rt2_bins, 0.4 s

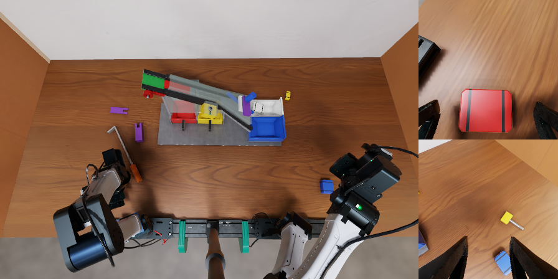R 201 -418 242, 58 -50 -64, -65 -76 1, 41. L 115 413 31, -26 59 -77, 91 42 2, 91. Camera 49 9 891, 32 1 -95, 0 -100 -1

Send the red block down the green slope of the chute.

0 128 128 128 128 128 128 142 127 130 120 128 127 128 11
